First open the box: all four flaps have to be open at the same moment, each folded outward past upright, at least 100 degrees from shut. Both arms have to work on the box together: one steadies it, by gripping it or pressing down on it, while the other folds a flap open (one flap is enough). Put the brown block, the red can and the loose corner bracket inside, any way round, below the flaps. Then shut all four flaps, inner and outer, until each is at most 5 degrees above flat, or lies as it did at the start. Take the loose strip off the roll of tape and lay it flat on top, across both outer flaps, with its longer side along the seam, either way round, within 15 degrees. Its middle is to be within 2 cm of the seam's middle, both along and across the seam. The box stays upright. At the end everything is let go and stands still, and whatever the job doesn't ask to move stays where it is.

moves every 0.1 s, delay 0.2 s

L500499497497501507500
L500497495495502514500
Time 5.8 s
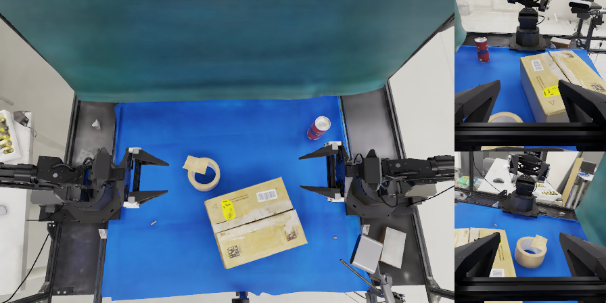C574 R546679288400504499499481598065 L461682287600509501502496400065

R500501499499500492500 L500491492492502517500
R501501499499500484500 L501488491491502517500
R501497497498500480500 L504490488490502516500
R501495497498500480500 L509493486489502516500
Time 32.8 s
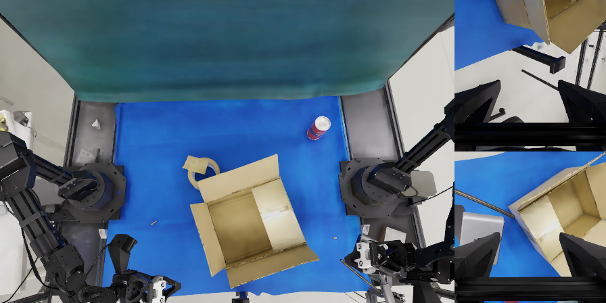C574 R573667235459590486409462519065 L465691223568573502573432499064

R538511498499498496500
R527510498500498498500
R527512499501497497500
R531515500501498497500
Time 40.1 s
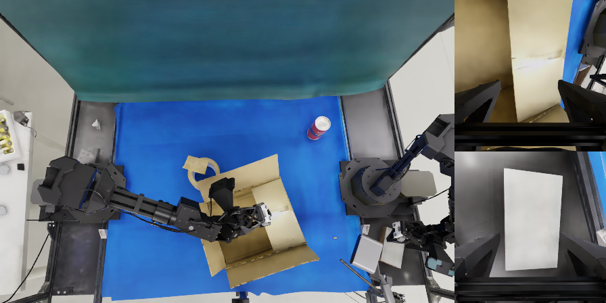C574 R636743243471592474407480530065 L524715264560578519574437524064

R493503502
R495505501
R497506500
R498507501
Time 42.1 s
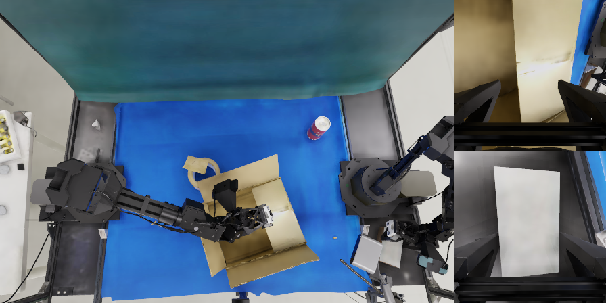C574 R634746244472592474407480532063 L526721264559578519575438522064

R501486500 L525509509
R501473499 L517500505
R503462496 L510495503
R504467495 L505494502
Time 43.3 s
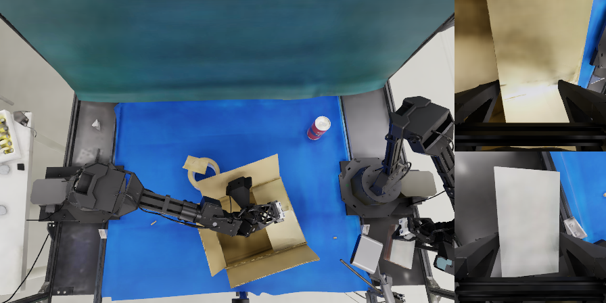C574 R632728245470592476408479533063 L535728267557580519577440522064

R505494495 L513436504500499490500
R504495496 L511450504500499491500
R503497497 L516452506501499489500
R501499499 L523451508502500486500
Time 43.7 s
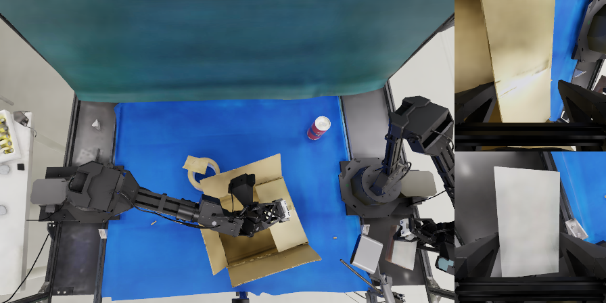C574 R633727244471592475408480532063 L537716267560577520574437522064

L523454509502500487500
L528464512502499487500
L535472514503499486500
L534479514502499487500
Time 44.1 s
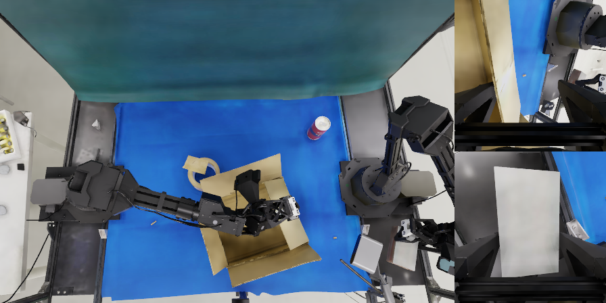C574 R634727244471592475407480532063 L544704269569569522567428519064

L536487514503499486500
L539492515503499485500
L528494511502500489500
L514491508501500493500
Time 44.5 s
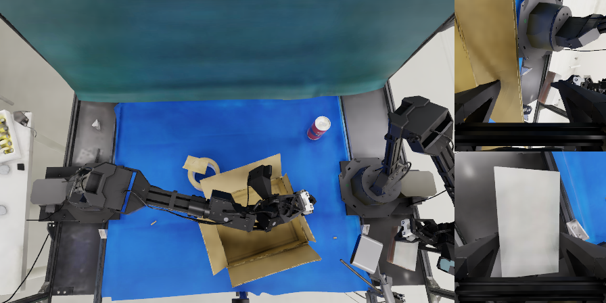C574 R634726244471592475407480532063 L555701272578558525556419517064

L505488505500499496500
L493479508501500499487
L481470513502500502487
L472461519502500503493
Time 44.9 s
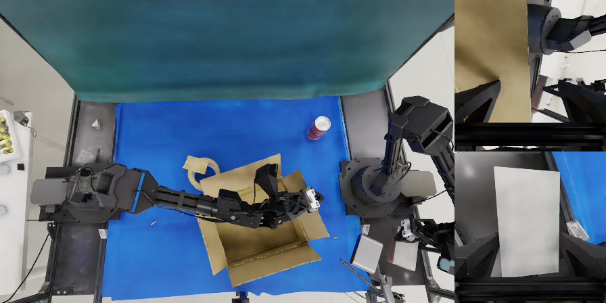C574 R634726244472592474407480532063 L560703274580554525552416515062

L479459517
L478465521501500501500
L473474526503500505500
L468473531504500506500
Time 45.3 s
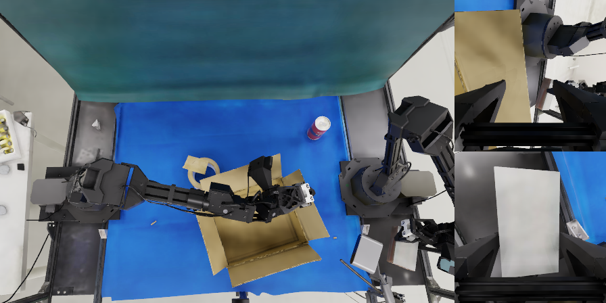C574 R634726244472592474407480532063 L553698278577558526557419511053

L477474525502500503500
L476478524502500503500
L471481525502501505500
L466480528503502506500
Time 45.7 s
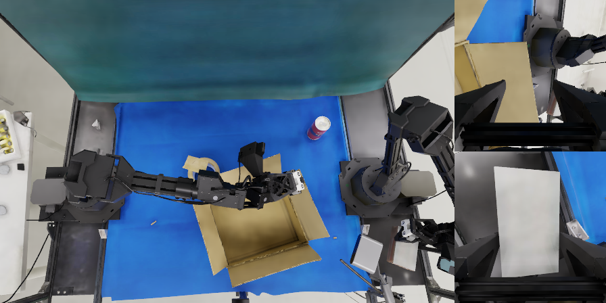C574 R634726244472592474407480532063 L545695287572564528565424507053

L475481522502501503500
L475485522501501503500
L470489522502502506500
L466487524502502506500
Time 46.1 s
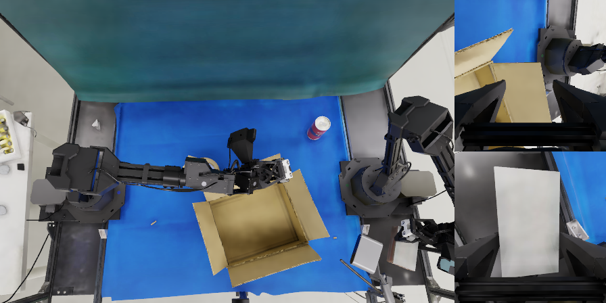C574 R634726244472592474407480532063 L537693294567568529570429503053

L474486520501500503500
L477489516501500502500
L479491513501501502500
L480491512501501502500
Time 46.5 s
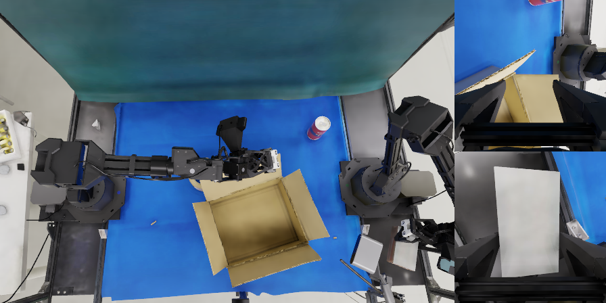C574 R634726244472592474407480532063 L527693301561574529577436499053

L483491512501500502500
L485491510
L488491508501501500500
L489490508501501500500
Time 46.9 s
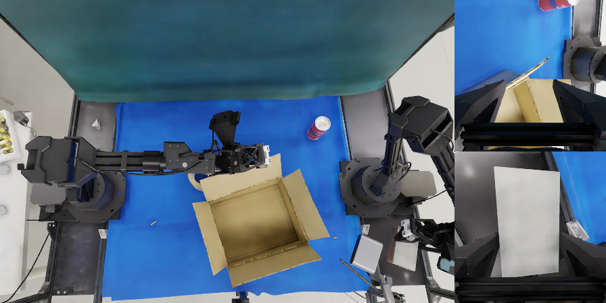C574 R634726244472592474407480532063 L521694304558576529580440497053

L490490507
L490491507500500500500
L490492506
L492491506
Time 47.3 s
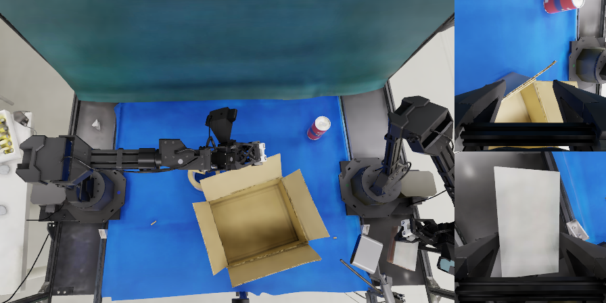C574 R634726244472592474407480532063 L519694306557577529581442495053

L495491504
L497491502
L497491502
L497491501
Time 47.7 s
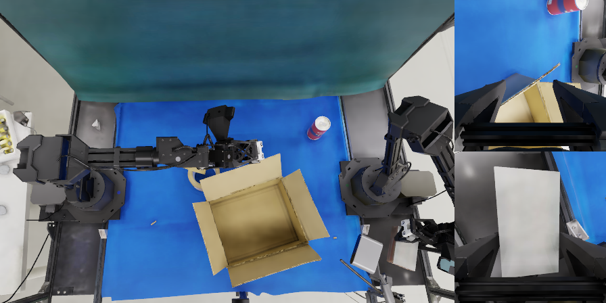C574 R634726244472592474407480532063 L517694307556578528582443495053

L497491501
L498493502
L499496501
L500498502
hold
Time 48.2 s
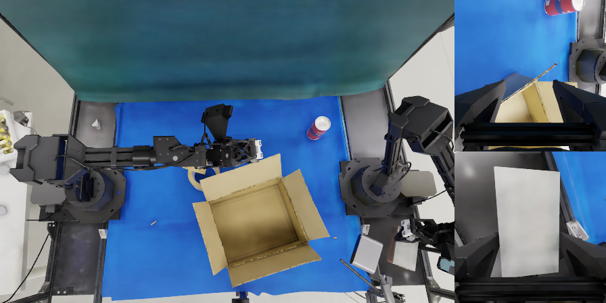C574 R634726244472592474407480532063 L516692307557577529581442496053

hold
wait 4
R501485497500499500490
R503470494500496499490
R505459491499495498490
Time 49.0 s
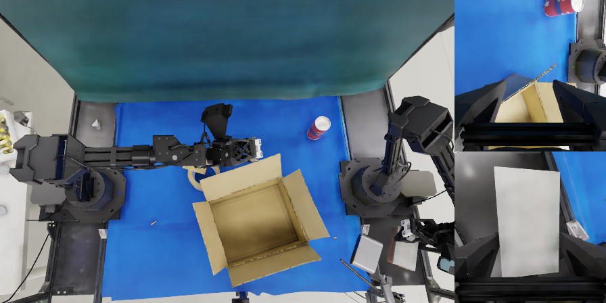C574 R633726244471592475407480531063 L516692308557577529581441496053

R505470492499498498490
R503469492499497498490
R502463491499494497490
R502456489498493497490
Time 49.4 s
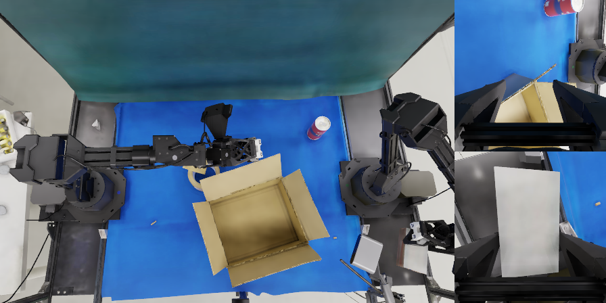C574 R635716242473593474405479525063 L516692308557577529581441496053

R501468492498497497490
R499468493498496497490
R497462493499493497490
R495455492498492497490
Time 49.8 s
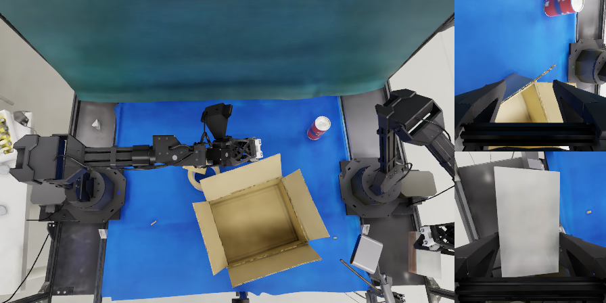C574 R635705240477593472403481517063 L516692308557577529581441496053

R497468493498496497490
R495468494497496497490
R492463495497493497490
R488457495497493498490
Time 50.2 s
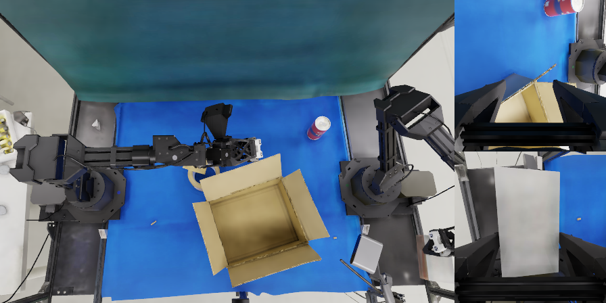C574 R634695239481593470402483508063 L516692308557577529581441496053

R491468495497496498490
R488470496496497498490
R484466496496496499490
R479460496496496499490
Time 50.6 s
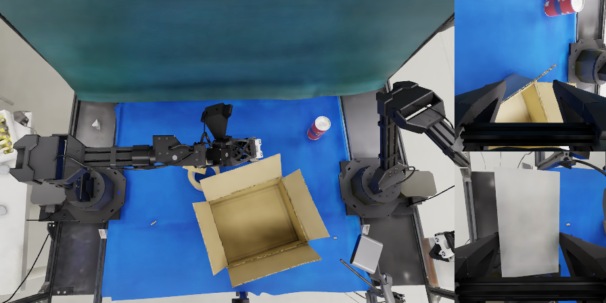C574 R630683238485593467401484498063 L516692308557577529581441496053

R486470496496498498490
R480475497496501499490
R474475497496502500490
R467471497496503501490
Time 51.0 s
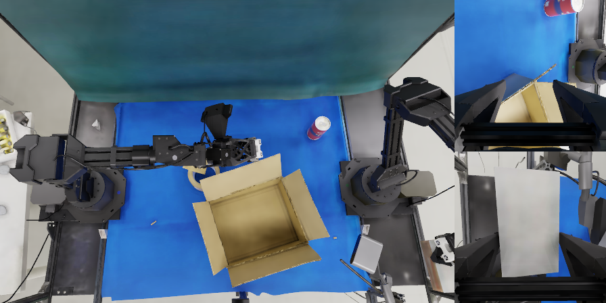C574 R624673237487592464402483493063 L516692308557577529581441496053

R477479497496503500490
R476483497497504501490
R470485496498504501490
R461484496498507502490
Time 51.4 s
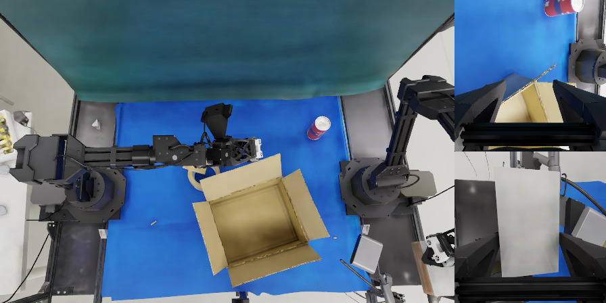C574 R614667237484591462402481496063 L516692308557577529581441496053

R472488496498506501490
R472491497498506500490 L486503504500500503500
R468493497499505500490 L472506509499500505500
R459494498499508501490 L463509514498499506500
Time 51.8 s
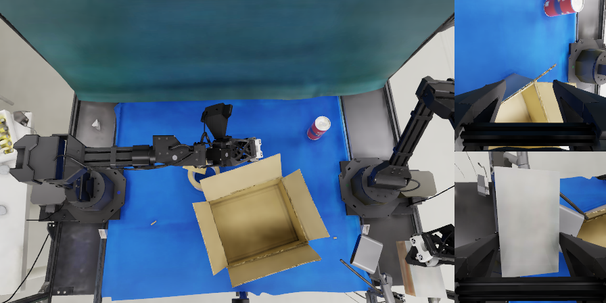C574 R603664237480591463402479501063 L516692308557577529581442495053

R471495497499506501490 L473506512498499504500
R472496498499504500490 L473509511498499505500
R467498499499503500490 L468512511498499506500
R457500501500506500490 L462512513498499506500
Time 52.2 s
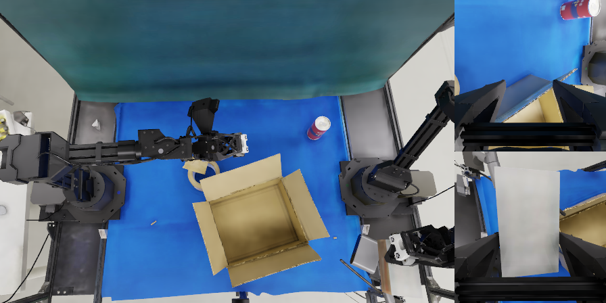C574 R592664237476591467403477507063 L506693311553580527584446496053

R470498500499505500490 L473509510498499504500
R472500500499503499490 L473510510498499505500
R469503500 L468513511498499506500
R460505503499502499490 L462514514497499507500
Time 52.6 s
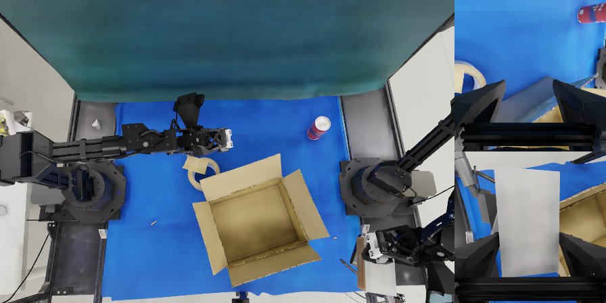C574 R581665238475592471403477511063 L496695315549583527586449497053

R471502502 L474512510498499505500
R472503502498501499490 L474513509497499505500
R469506502499499498490 L469515509497499506500
R461509505499499498490 L462516513497498506500
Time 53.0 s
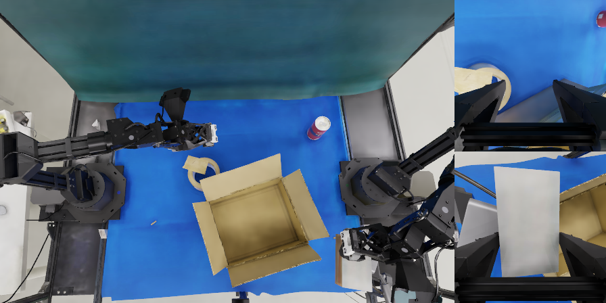C574 R570669239477593473403479510063 L484698318544586525589455498053

R472504503 L473513510498499505500
R473505503497499499490 L474513509498499505500
R470508503497497499490 L469515509498499506500
R463512506498498498490 L462516512497498507500
